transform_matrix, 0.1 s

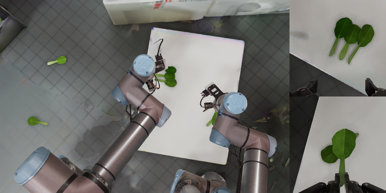R 399 -280 105, 0 0 -100, -10 99 0, 11. L 526 35 113, -1 0 -100, -94 -34 1, 88. Camera 381 -3 1340, 4 4 -100, 2 -100 -4
right matrix: -0.995 -0.104 -0.004 0.399 -0.104 0.995 -0.001 -0.280 0.004 0.000 -1.000 0.105; gripper: 0.011
left matrix: 0.340 -0.940 -0.008 0.526 -0.940 -0.340 0.003 0.035 -0.005 0.006 -1.000 0.113; gripper: 0.088

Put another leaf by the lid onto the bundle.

right gripper: 0.000
left matrix: 0.683 -0.730 -0.008 0.535 -0.731 -0.683 0.000 0.158 -0.005 0.006 -1.000 0.104
